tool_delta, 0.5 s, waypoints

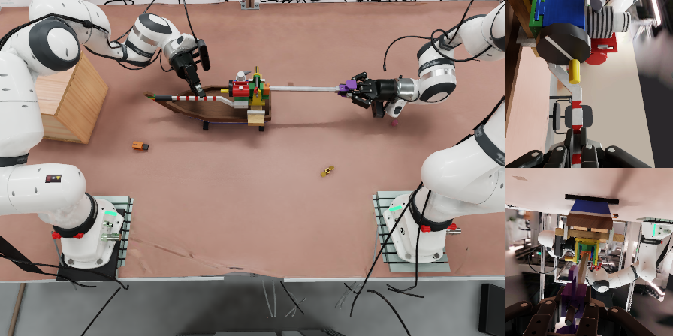R 309 871 639, -100 -4 -1, 1 4 -100, 24. L -169 849 600, 48 -2 -87, 1 -100 2, 12. Camera 1027, 0 93 37, 100 0 0

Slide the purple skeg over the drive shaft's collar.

R500501510499500501476 L500500500500500500488
